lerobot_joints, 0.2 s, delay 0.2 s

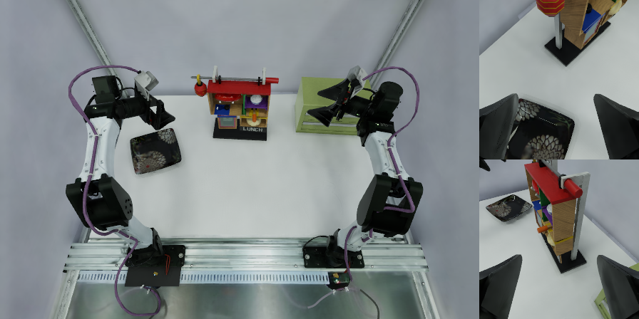R joints -14 90 72 18 -75 1, 413 -234 331, 47 88 0, 88 -47 0, 90. L joints 11 93 92 -41 52 36, 422 268 287, 61 -68 -40, -75 -66 -1, 89. Camera -174 2 951, 51 1 -86, 1 -100 -1
{"right_j1.pos": -14.1, "right_j2.pos": 90.4, "right_j3.pos": 71.9, "right_j4.pos": 18.4, "right_j5.pos": -75.5, "right_j6.pos": 1.0, "right_grip.pos": 99, "left_j1.pos": 10.9, "left_j2.pos": 93.0, "left_j3.pos": 91.5, "left_j4.pos": -40.9, "left_j5.pos": 52.0, "left_j6.pos": 35.5, "left_grip.pos": 99}

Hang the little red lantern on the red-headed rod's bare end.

{"right_j1.pos": -14.2, "right_j2.pos": 90.8, "right_j3.pos": 71.7, "right_j4.pos": 20.4, "right_j5.pos": -75.0, "right_j6.pos": 2.2, "right_grip.pos": 100, "left_j1.pos": 12.8, "left_j2.pos": 92.3, "left_j3.pos": 90.5, "left_j4.pos": -44.4, "left_j5.pos": 53.5, "left_j6.pos": 38.8, "left_grip.pos": 99}
